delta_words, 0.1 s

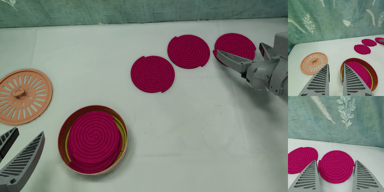R 264 504 356, -14 57 81, 98 -1 18, 112. L -218 393 88, 12 58 81, 99 1 -15, 42. Camera 538, -1 92 40, 100 1 0

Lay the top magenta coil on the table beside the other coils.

R right 4 up 22 near 17 tipaway 4 tipleft 1 open 1 L right 0 open 2
